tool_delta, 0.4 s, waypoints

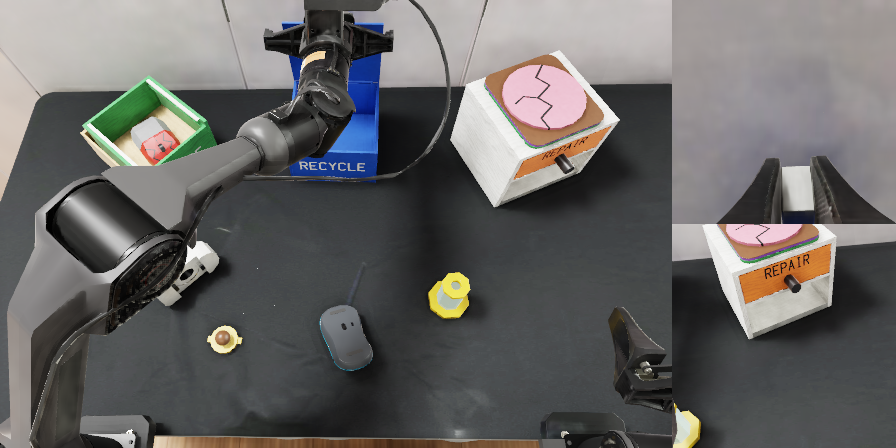R 302 460 119, 1 47 88, 100 5 -4, 100. L -21 474 562, 5 19 98, 100 0 -5, 12. Camera 718, -3 90 44, 100 3 0

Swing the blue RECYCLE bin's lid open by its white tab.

L509500532499502500496
